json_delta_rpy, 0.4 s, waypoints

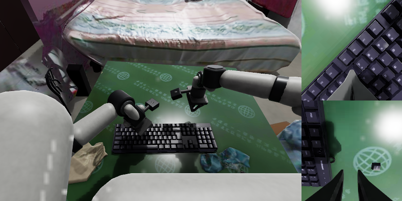R 511 -141 74, 0 0 -100, 100 2 0, 19. L 427 82 37, 27 -23 -94, -70 -72 -2, 0. Base. Camera 65 58 582, 70 -1 -72, 0 -100 1

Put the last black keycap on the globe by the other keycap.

{"right": {"position": {"x": -33.8, "y": 18.6, "z": 2.7}, "rotation": {"roll": -0.1, "pitch": -0.9, "yaw": 0.1}, "grip": 0.21}, "left": {"position": {"x": -7.5, "y": 1.9, "z": -8.9}, "rotation": {"roll": 0.5, "pitch": 1.3, "yaw": 0.2}}, "base": {"forward": -0.1, "left": -0.1, "turn_left": 0.0}}
